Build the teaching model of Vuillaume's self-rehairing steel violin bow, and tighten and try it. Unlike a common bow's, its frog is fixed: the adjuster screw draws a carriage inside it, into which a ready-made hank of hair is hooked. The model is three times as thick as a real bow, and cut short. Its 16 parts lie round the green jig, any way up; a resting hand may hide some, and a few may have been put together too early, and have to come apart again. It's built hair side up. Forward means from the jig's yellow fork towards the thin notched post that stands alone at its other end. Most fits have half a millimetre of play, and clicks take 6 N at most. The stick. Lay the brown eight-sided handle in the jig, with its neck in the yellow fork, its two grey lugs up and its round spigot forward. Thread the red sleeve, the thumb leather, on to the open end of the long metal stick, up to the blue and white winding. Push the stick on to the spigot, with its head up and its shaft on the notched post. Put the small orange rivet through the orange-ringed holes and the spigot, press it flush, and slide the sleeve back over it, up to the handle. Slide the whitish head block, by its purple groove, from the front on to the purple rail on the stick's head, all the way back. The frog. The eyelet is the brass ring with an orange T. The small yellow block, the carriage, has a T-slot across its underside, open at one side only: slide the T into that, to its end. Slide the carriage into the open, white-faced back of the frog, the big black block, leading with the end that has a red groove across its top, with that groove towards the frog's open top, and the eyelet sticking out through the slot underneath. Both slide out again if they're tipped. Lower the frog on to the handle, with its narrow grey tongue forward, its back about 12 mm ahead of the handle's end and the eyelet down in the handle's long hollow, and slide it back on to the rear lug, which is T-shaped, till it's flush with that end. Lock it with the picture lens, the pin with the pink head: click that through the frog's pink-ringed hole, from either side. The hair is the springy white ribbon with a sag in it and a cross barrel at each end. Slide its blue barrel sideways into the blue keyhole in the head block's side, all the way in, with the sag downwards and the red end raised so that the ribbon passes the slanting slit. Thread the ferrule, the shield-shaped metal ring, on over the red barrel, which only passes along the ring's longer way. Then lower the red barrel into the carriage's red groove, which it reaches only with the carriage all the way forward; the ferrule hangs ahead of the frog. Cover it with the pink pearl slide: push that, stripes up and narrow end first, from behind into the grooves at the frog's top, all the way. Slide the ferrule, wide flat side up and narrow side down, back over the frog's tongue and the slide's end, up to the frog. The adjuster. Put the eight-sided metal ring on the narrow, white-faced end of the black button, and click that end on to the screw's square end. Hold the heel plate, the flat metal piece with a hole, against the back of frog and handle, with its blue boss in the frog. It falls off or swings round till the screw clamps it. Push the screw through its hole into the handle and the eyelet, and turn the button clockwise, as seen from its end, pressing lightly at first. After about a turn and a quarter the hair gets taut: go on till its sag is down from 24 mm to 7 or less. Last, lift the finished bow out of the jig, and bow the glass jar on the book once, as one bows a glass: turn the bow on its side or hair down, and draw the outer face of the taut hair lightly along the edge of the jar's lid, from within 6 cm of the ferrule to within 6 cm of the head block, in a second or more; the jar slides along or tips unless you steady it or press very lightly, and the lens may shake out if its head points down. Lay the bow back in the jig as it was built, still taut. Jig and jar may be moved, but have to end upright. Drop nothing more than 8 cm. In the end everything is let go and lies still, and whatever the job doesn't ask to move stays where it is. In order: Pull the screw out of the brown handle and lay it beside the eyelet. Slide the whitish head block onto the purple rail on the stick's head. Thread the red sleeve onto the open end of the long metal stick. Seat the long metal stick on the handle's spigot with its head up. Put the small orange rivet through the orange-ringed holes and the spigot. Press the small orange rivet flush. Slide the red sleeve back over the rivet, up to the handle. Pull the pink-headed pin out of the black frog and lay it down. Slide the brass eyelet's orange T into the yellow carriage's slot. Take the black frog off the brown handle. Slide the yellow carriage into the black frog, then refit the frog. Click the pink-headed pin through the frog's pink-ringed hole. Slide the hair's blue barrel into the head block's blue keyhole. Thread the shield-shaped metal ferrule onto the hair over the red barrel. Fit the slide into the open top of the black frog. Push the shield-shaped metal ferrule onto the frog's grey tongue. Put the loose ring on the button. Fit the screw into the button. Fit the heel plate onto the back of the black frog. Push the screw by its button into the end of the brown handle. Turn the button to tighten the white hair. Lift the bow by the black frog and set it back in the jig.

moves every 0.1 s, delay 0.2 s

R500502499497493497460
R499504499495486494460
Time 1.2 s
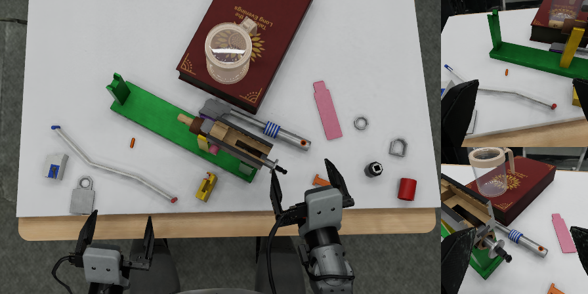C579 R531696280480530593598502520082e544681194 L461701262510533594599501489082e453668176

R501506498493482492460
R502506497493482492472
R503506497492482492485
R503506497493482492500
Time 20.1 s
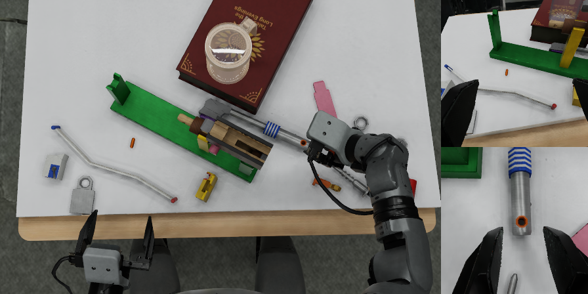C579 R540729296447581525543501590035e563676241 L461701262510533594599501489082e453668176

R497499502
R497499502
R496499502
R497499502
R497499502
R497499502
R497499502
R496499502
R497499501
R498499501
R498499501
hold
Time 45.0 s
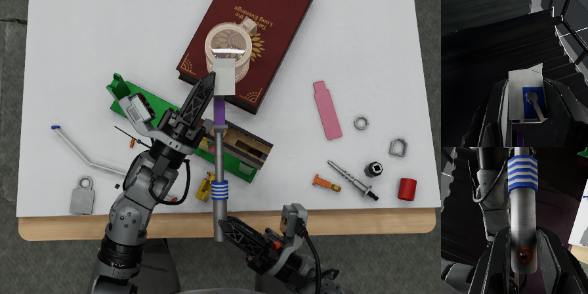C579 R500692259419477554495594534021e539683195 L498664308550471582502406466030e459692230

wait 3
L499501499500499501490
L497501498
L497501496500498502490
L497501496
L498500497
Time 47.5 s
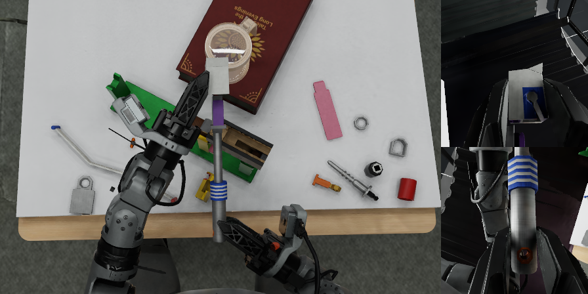C579 R499692259420476554495594533021e539683195 L495664308548475584508406467030e458692229

L499498501
L498498501
L498498501
L499498501
L499498501
L499498501
L499498501
L499498501
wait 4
L501500499
L501500499500501499490
L502500498
L503500497501502499490
L503501498
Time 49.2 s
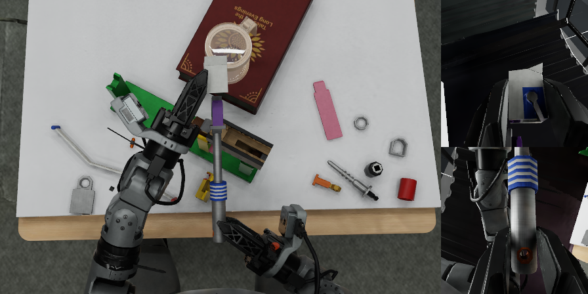C579 R499692259419476554495594533021e539683195 L495663308547474584508406466030e458692230

L503502498
L502503499
L502503499
L502503499
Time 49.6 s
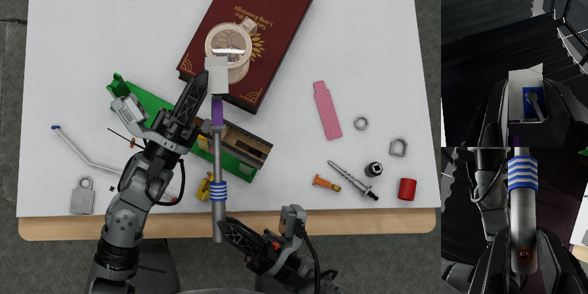C579 R499692259419476554495594533021e539683195 L495662308548472583507407465030e458692229

L502503499
L502503499
L501502500
hold
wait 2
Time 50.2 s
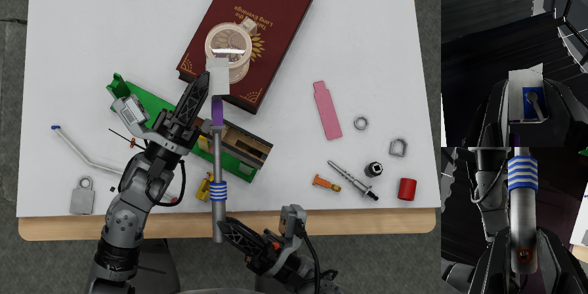C579 R499692259419476554495594533021e539683195 L496663308548473583507407465030e458692229

hold
L501500500
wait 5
L500501498
L500501496
L500501494
L500499493
L501500493
R501500502 L502500492
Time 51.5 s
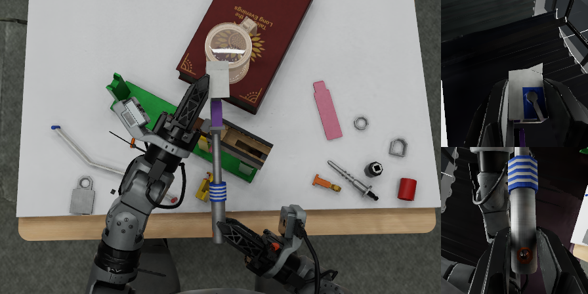C579 R499692258419476553494594533021e539683195 L495664307548473584507406466030e458692228

R502500503 L503499494
R502499504 L504498495
R502499504 L505499495
R502500504 L505499495
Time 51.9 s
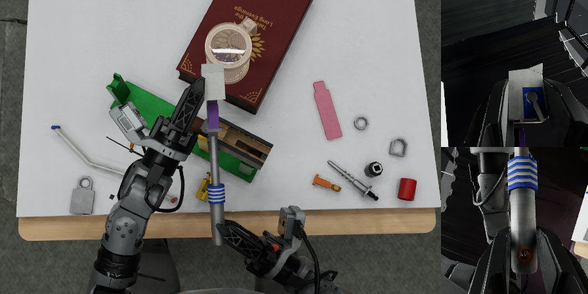C579 R499692258419476553493594532021e539683195 L494664306546473585507406466029e458692226

R502500504 L505499495
R502500504 L505499496
R502500504 L505499496
R502500504 L505500496
R502500504 L503499495
R502500504 L501498493500501501490
R502500504 L502498493
R502500504 L503498494
R502500504 L505499496
R502500504 L505500496
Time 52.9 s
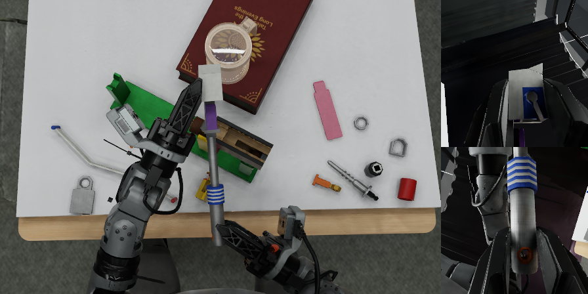C579 R499692258418476553493594532021e539683195 L493664305545473585508406466029e458692226

R502500505 L505500496
R502500505 L505500496
R502500504 L505500496
R502500504 L505500496
R502500504 L504498498
R502500505 L502497500501501501490
R502500504 L502497501
R501500504 L500497502501500501490
R501500503 L499496504501499501490
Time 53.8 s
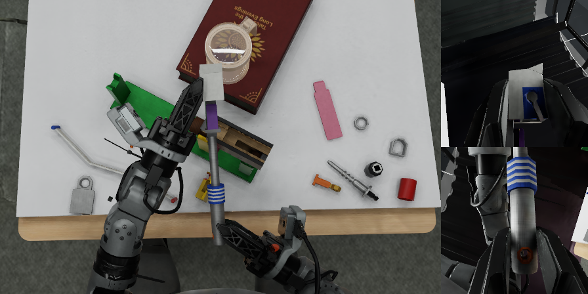C579 R499692258419476553494594533021e539683195 L494663306545473585509406466029e458692227

R501500503 L498497503
L498498502
L498500501
L499500501
